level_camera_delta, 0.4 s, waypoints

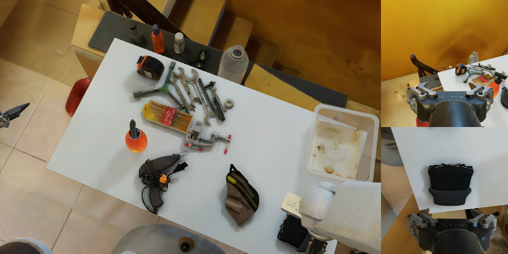R 338 1037 0, 29 94 -18, 51 0 86, 102. L -392 816 323, 55 55 63, 74 1 -67, 102. Camera 1089, 0 96 28, 100 0 0

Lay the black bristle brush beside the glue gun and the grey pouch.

R502546500500501500501
